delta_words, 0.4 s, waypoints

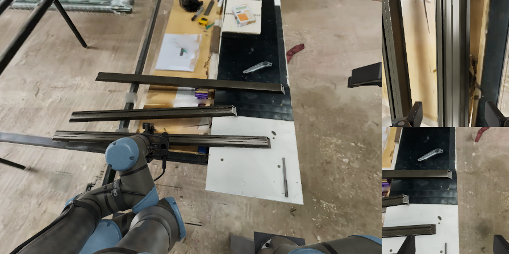R 348 331 253, 4 87 50, 99 1 -11, 88. L -188 710 304, 3 88 48, -5 48 -87, 74. Camera 773, -5 89 45, 100 5 0

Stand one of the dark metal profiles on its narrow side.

L right 2 down 49 away 27 tipaway 0 open 1
